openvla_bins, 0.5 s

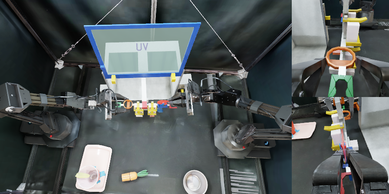R 109 24 844, -96 11 24, 3 -86 51, 2. L -94 39 898, 96 4 27, 7 93 -37, 46. Camera 1000, 1 -39 -92

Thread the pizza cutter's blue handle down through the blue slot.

125 131 134 132 138 127 0 128 128 128 128 128 128 0
